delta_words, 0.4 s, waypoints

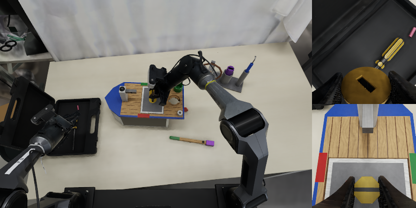R -22 692 394, -59 81 0, 3 3 100, 26. L -385 735 261, -40 87 29, 63 3 77, 52. Camera 866, -1 90 45, 100 1 0

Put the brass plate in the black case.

R right 0 tipaway 0 close 26 L left 55 down 80 away 5 tipnear 7 ccw 16 tipleft 4 close 41
